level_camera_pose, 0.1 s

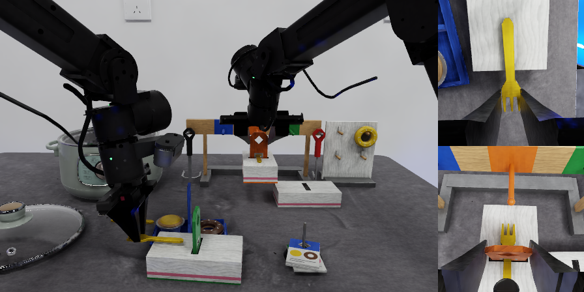R 90 173 715, 3 74 67, 100 -1 -4, 40. L -126 251 449, 15 99 -3, -11 -1 -99, 17. Camera 309, 0 25 97, 100 0 0
R523543429503574567600499496040 L468563362515599497489499401017

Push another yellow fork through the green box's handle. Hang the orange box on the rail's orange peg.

R523542432503572569600500496000 L468563362515599497489499401000
